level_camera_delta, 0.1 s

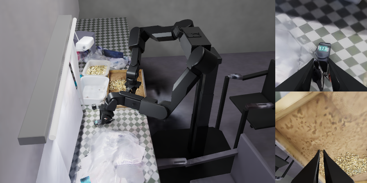R -29 1187 1709, 3 100 3, -94 2 34, 10. L -218 1188 1414, -42 90 -14, -29 2 96, 39. Camera 1216, 0 56 83, 100 0 0

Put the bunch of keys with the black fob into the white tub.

R457448498497514503490 L483432516501518506461
